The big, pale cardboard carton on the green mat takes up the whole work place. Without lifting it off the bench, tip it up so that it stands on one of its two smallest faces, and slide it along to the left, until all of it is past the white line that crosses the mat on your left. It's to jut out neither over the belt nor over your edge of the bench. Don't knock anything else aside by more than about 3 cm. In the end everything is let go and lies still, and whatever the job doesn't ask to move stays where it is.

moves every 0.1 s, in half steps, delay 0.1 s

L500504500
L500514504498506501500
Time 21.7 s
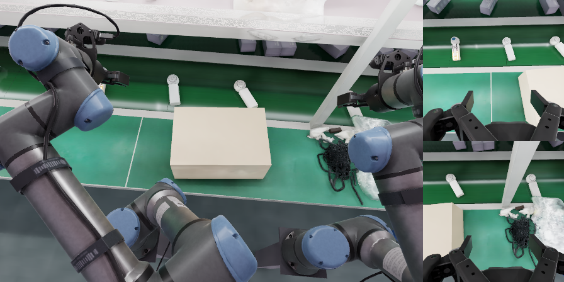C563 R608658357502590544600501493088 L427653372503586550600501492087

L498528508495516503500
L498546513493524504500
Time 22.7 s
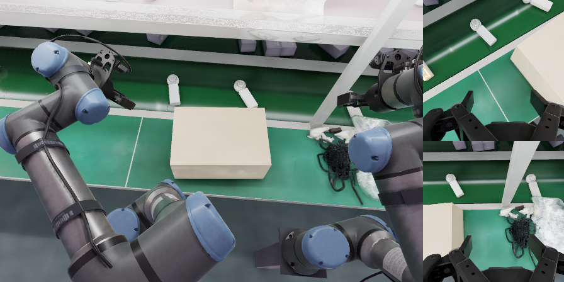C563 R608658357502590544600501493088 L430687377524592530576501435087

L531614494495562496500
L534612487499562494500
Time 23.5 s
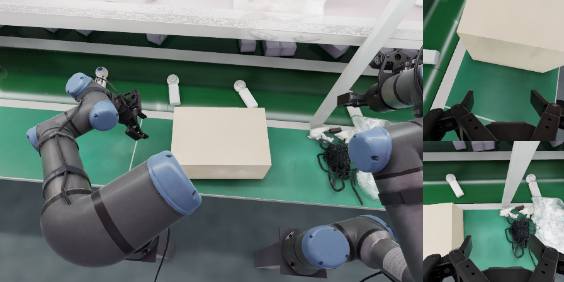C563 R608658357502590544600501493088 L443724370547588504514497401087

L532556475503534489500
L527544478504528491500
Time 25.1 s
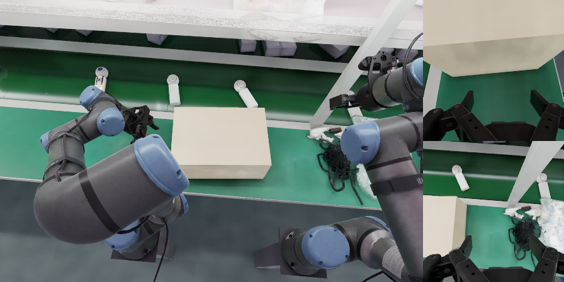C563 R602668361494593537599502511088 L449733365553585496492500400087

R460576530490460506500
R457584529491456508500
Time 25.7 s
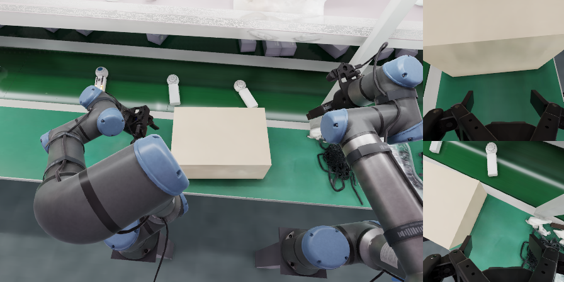C563 R591690368473593523586513549088 L449733365553585496492500400087

R456596516500448521500
R459594512503450526500
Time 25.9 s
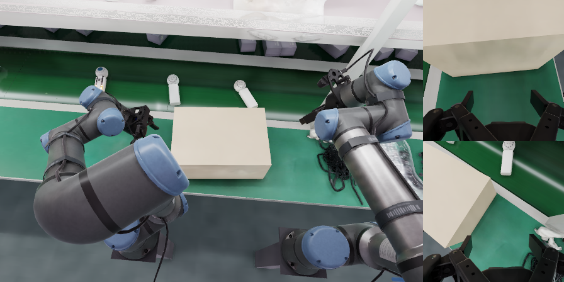C563 R587698370464591518576518562088 L449733365553585496492500400087

R463590507508450526500
R465586504511452528500
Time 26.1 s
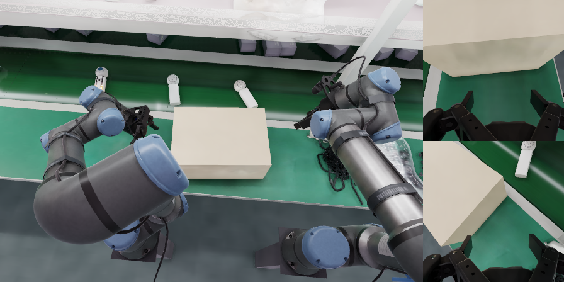C563 R583707371454588513563523574088 L449733365553585496492500400087

R468580500514456529500
R470574496518460531500
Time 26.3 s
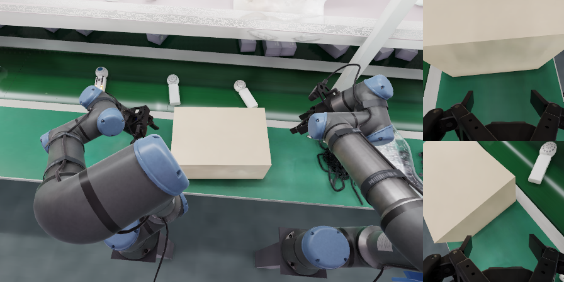C563 R580714371444583509550525583088 L449733365553585496492500400087

R474566494521464529500
R476558491523466528500
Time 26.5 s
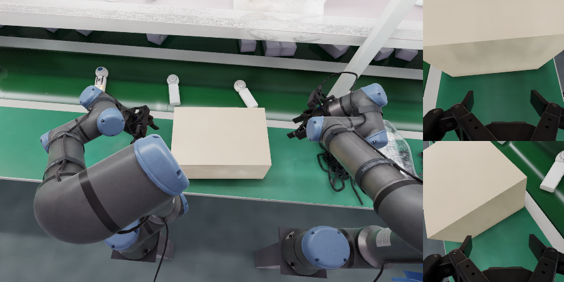C563 R577720370436576507537523590088 L449733365553585496492500400087

R481552490523470528500
R482544489523474528500
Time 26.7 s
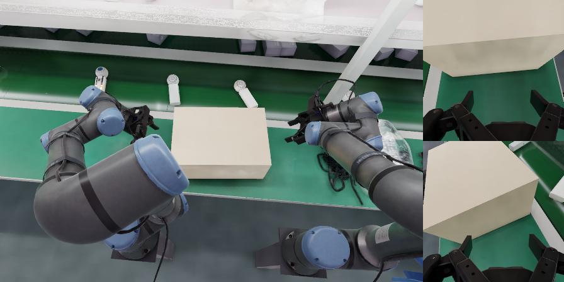C563 R575726369427568505523518596088 L449733365553585496492500400087

R487538489524480526500
R490532490523484524500
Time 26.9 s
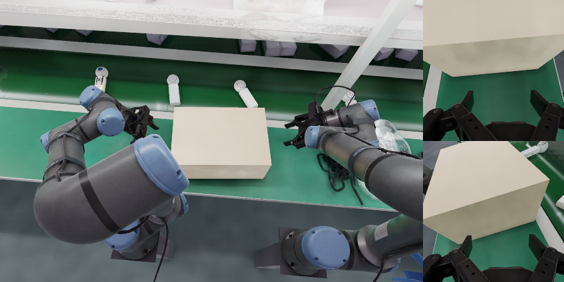C563 R574729369422563505518514597088 L449733365553585496492500400087

R492526491521486520500
R493520492519488517500
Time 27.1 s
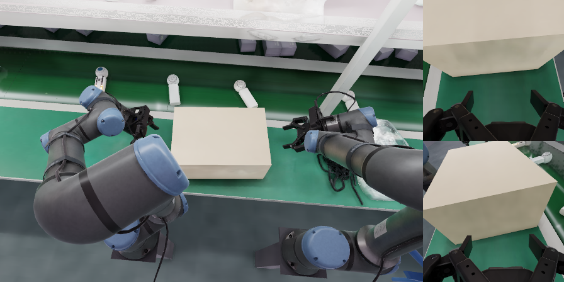C563 R573731368418557506512508599088 L449733365553585496492500400087

R495514491515492514500
R498512492511496512500
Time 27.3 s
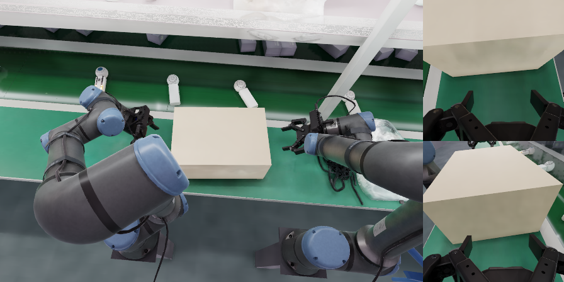C563 R573733367415553506509503600088 L449733365553585496492500400087

R500506496507498508500
hold
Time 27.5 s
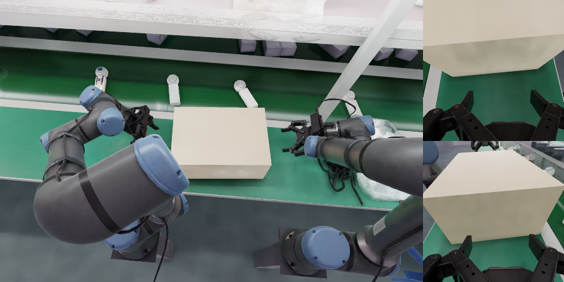C563 R573733366414550507508501600088 L449733365553585496492500400087

hold
hold
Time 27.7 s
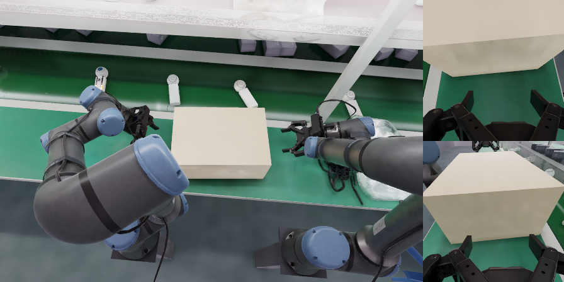C563 R573733366414550507508500600088 L449733365553585496492500400087

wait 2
R488500500 L512500500
R478500501 L522500502
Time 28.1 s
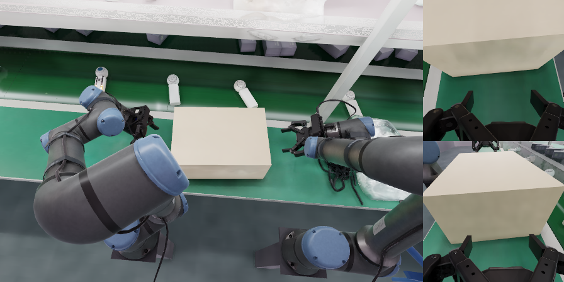C563 R572733366414550507508500600088 L450733365553585496492500400087

R468500500 L533500502
R468500500 L534500504
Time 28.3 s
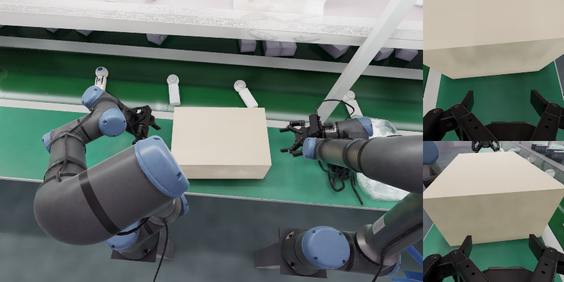C563 R570733367414550507508500600088 L452733366553585496492500400087

R468500500 L533500502
R468500500 L532500503
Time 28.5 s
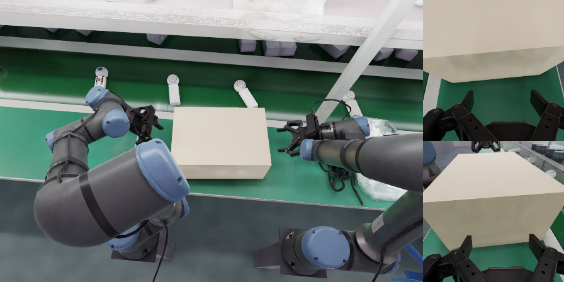C563 R567733367414550507508500600088 L455733366553585496492500400087

R469500502 L532500500
R468500500 L535500501
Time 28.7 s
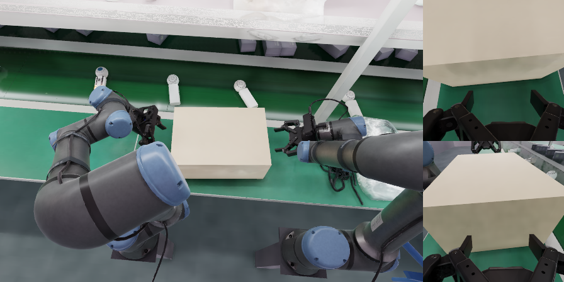C563 R564733367414550507508500600088 L457734366553585496492500400087

R469500502 L534500499
R469502499 L532500500
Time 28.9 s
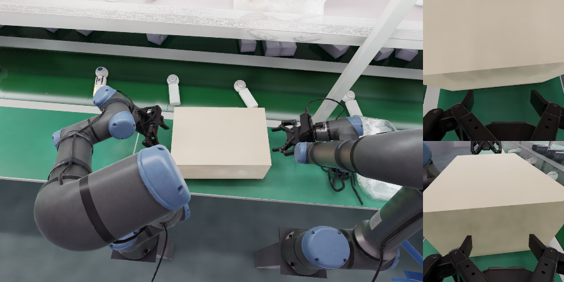C563 R561733367414550507508500600088 L461734366553585496492500400087

R477502499 L525500500
R483502498 L521500500
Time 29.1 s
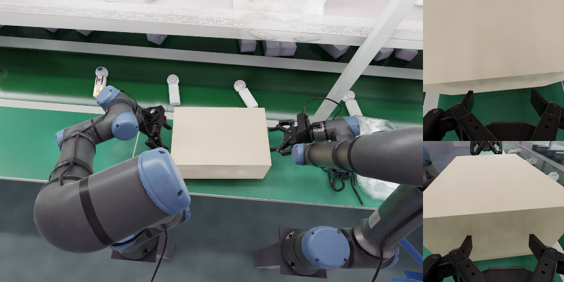C563 R559733367414550507508500600088 L463734366553585496492500400087

R491500500 L513498499
R495500499 L512498500
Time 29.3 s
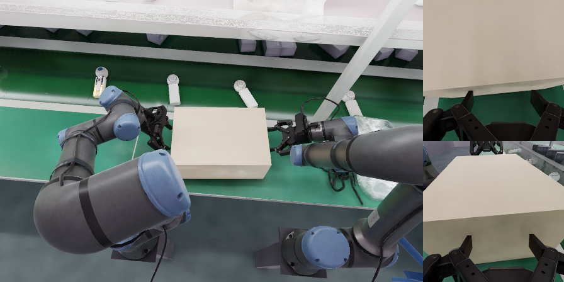C563 R558733367414550507508500600088 L464734366553585496492500400087

R497500495 L509498500
R495500491 L508500502
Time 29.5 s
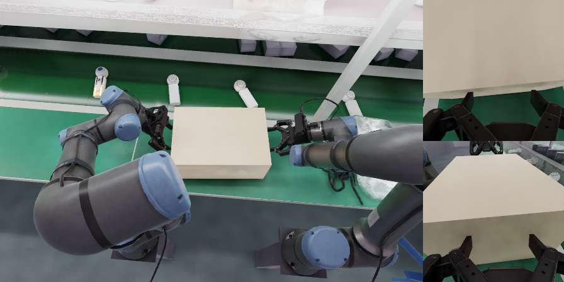C563 R558733367414550507508500600088 L465734366553585496492500400087

R494500481 L506500503
R491498473 L508498507
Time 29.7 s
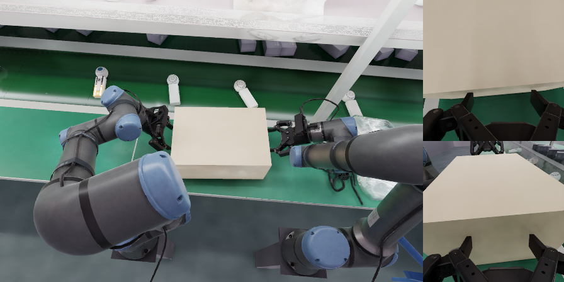C563 R557734366414550507508501600088 L465734366553585496492500400088

R491498468 L508498509
R493496476 L507498508
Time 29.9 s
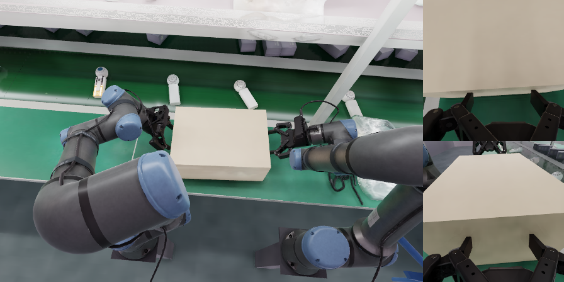C563 R557734363414550507508501600088 L466734367553585496492500400088

R495496487 L505498504
R495496491 L505496501
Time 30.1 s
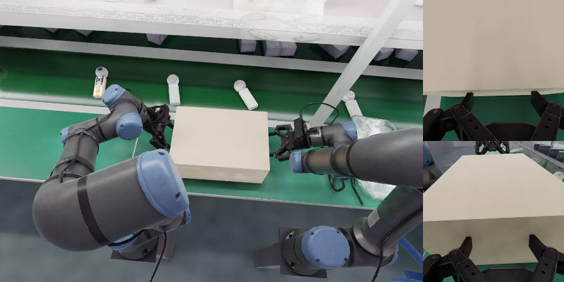C563 R556734361414550507508501600088 L466734367553585496492500400088

R495490496 L504498502
R494484497 L501498502500500496500
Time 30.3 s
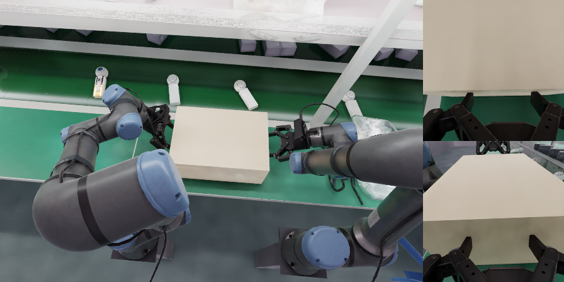C563 R556733360414550507508501600088 L466734367553585496492500400088

R490474499502498499500 L497498502499500494500
R487470501 L494498501500500491500
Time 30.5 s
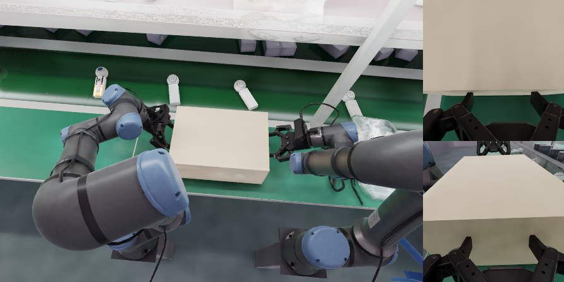C563 R556732360414550507508501600088 L465734367554584496492500400088

R485466502501498497500 L494498501500500491500
R486466503 L494500501500500491500
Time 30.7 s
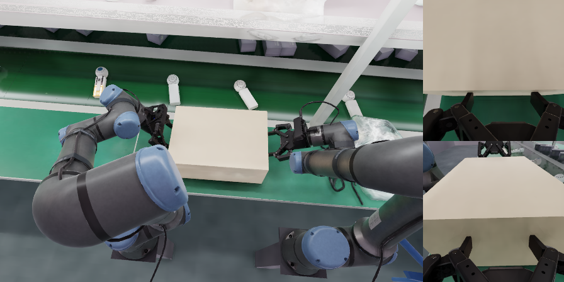C563 R555729360414551507508500600088 L464734368556583496492500400088

R485464502 L494500501500500491500
R485464502 L495498503500500491500
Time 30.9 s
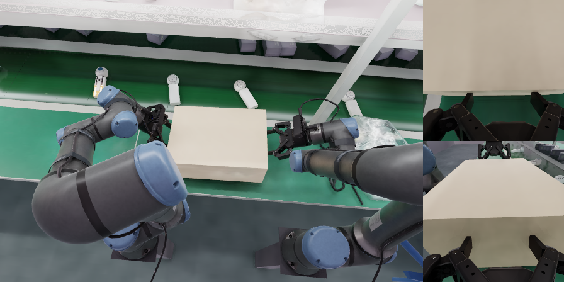C563 R554726361414551506508501600088 L464734368558582495492500400088

R488474500 L498498501
R489476501502500499500 L498498501499500494500
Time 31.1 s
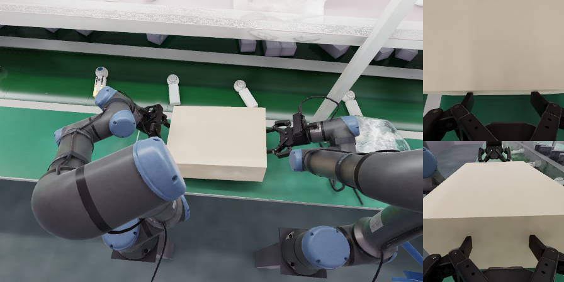C563 R553724361414551506508501600088 L463734368560580495492500400088

R487474501 L497500499499500494500
R482468501501500497500 L496500500500500491500
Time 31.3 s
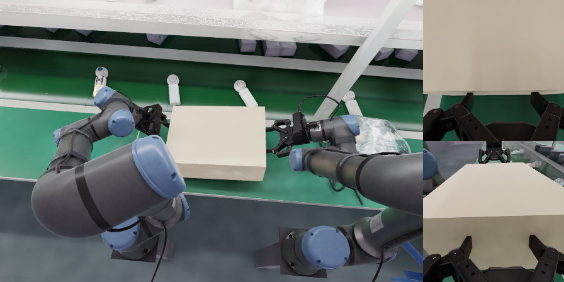C563 R552722361415552507508500600088 L462734368561579495492500400088

R482468501 L494500501500500491500
R482466501 L494500501500500491500
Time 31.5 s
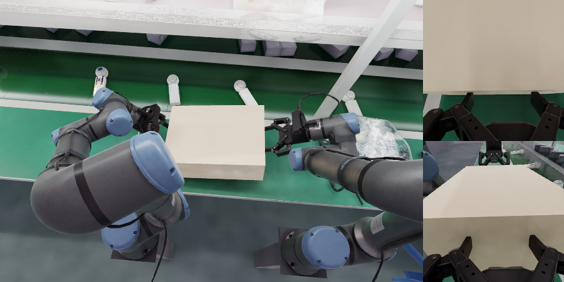C563 R551719361415553507508500600088 L462734368563578495492500400088

R482466501 L494500501500500491500
R487476501
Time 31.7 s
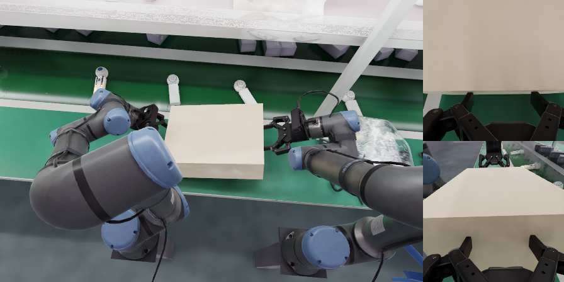C563 R549717361415553507508500600088 L461734368565576495492500400088

R487478501501500497500 L498498501
R485476502 L497500502499500494500
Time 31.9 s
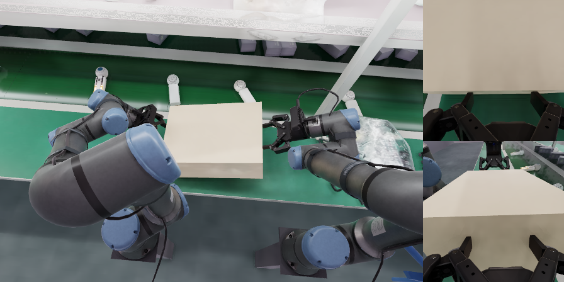C563 R548715361416553507508500600088 L460734368565576495492500400088

R479468503 L494500501500500491500
R479468503 L494500501499500489500
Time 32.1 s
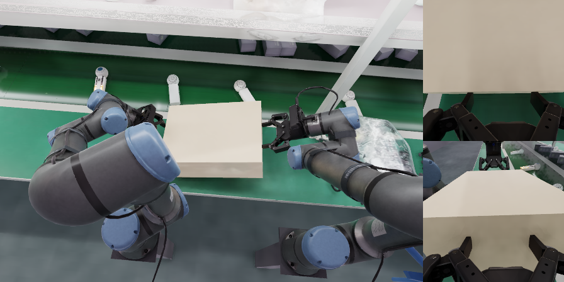C563 R547713361416554507508500600088 L460735368567574495492500400088

R479468500 L496500500500500491500
R479468500499498498500 L496500500500500491500
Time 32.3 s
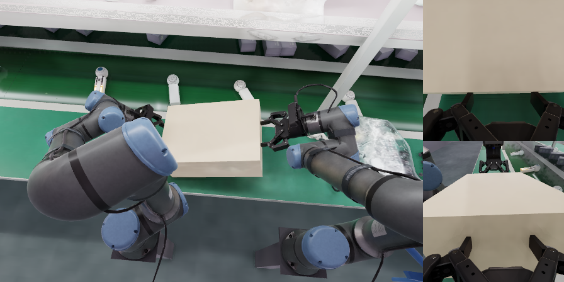C563 R545710361416554507508500600088 L459735368569572494492500400088

R487478501
R485480502 L498500501500500496500
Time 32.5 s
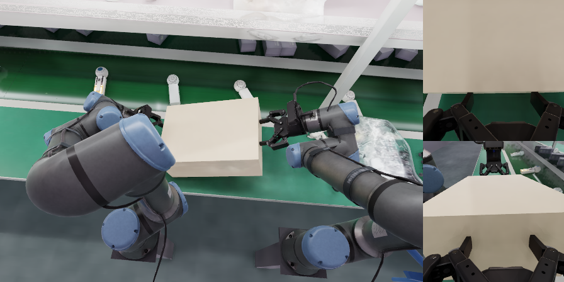C563 R544708361416555506508501600088 L458735368571571494492500400088

R484480500 L497500502499500494500
R478470501502500499500 L495500503500500491500
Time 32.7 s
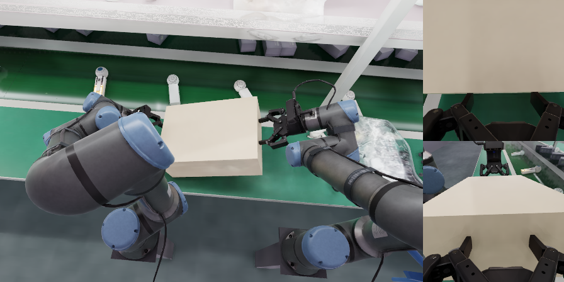C563 R543706361416555506508501600088 L458735368571570494492500400088

R478470501 L494500501500500491500
R476470502 L494500501500500491500
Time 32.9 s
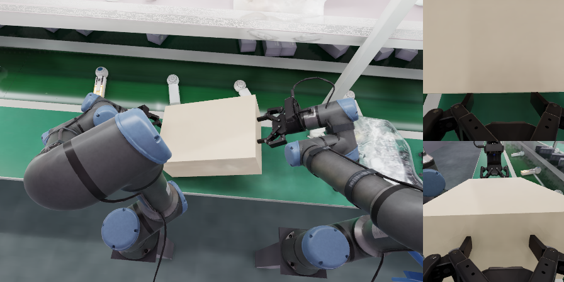C563 R541704362417555507508500600088 L457735368573568494492500400088

R476472502501500497500 L494502501500500491500
R484480500 L498500501499500494500
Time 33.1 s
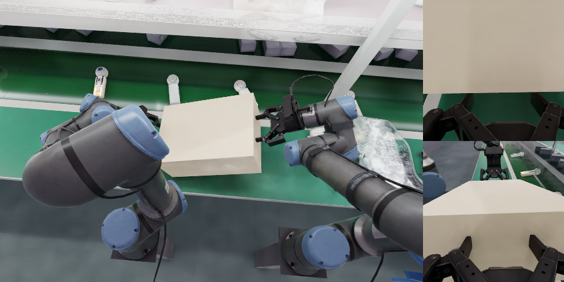C563 R539702362417555507508500600088 L456736368575566494492500400088

R484480500 L500500500499500494500
R482480501 L497500499499500494500
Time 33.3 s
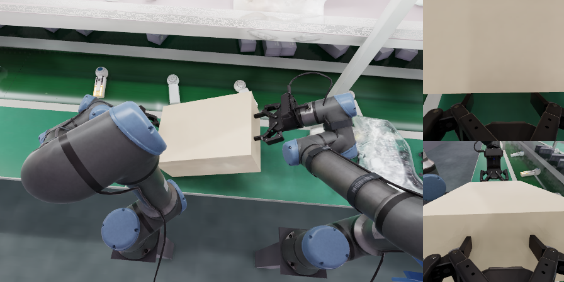C563 R538700362418556507508500600088 L456736368575565494492500400088

R475472500 L496502500500500491500
R475472500499498498500 L496502500500500491500
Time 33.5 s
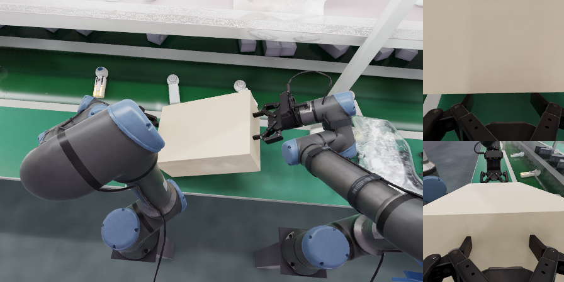C563 R536698362418556507508500600088 L455736368577564494492500400088

R475472500 L496502500500500491500
R475474500 L496502500500500491500
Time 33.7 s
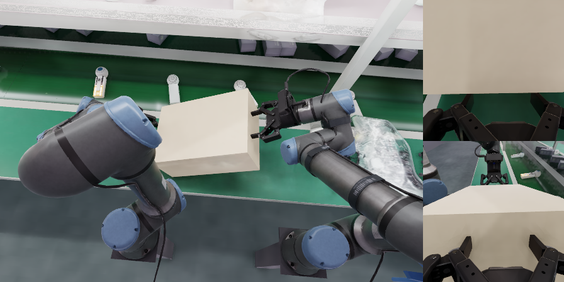C563 R534696362418557506508501600088 L454737368579562494492500400088

R484484500
R482484501502500499500 L498500501499500494500
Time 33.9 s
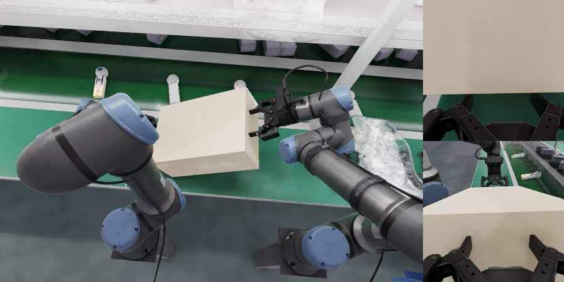C563 R532694362418557506508501600088 L453737368580560494492500400088

R479482500 L498500501499500494500
R473476501501500497500 L496502500498500492500
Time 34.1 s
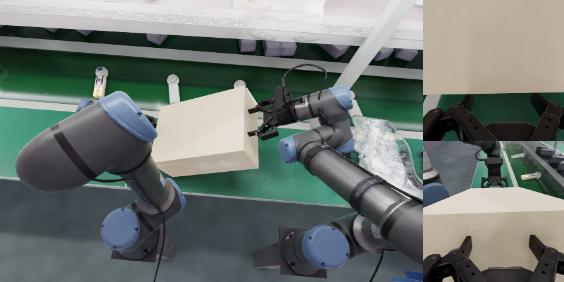C563 R531693363418557507508500600088 L453737369581559494492500400088

R473476501 L496502500500500491500
R473476501 L496502500500500491500
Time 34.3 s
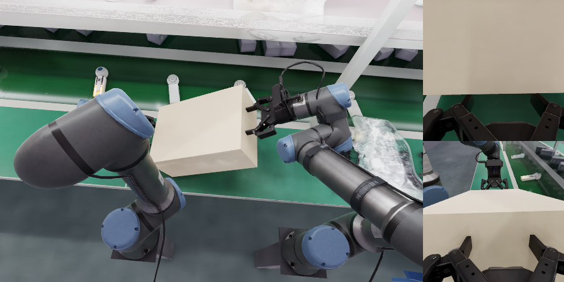C563 R528690363419558506508500600088 L452738369582556494492500400088

R472478500 L496502500500500491500
R472478500499500498500 L496502500498500492500
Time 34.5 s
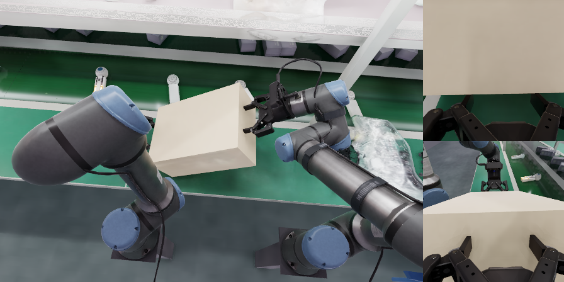C563 R527689363419558506508500600088 L451738369583555494492500400088

R472478500 L496504500500500491500
R470478501500500496500 L497504499500500491500
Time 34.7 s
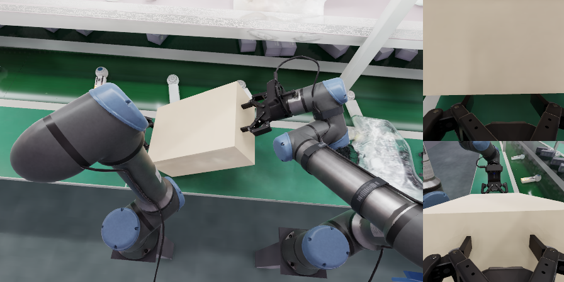C563 R524687363419559506508500600088 L451738369585553493492500400088

R473480501 L497504499500500491500
R471480502 L497504499498500492500
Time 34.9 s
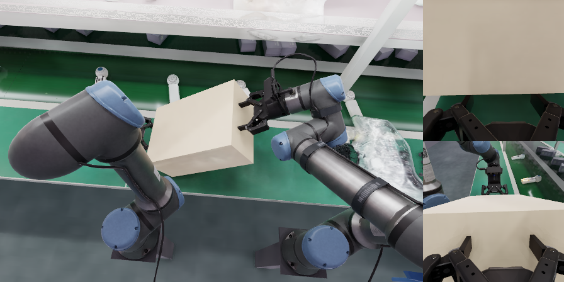C563 R522685363420560507508500600088 L450739369586551494492501400088

R473482501 L497504499497500490500
R470482501 L496504500500500491500
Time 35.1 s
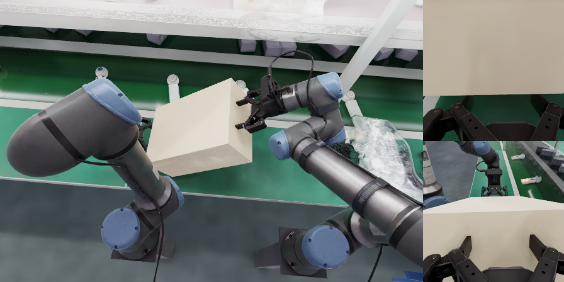C563 R519683363420560507508500600088 L449740369587549493492500400088

R470482501499500498500 L496504500500500491500
R470482501 L496504500500500491500
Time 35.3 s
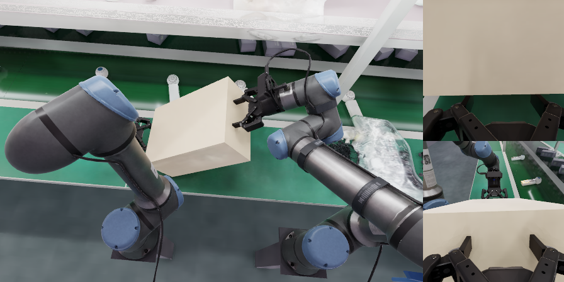C563 R517681364420560507508500600088 L449740369588547493492501400088

R470484501500498496500 L497504499498500492500
R470484501 L497504499500500491500
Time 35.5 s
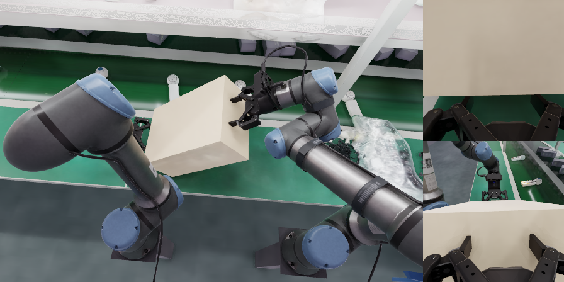C563 R515679364420560506508500600088 L448741369589544493492500400088

R470484501 L497504499498500492500
R470486501 L497504499499500489500
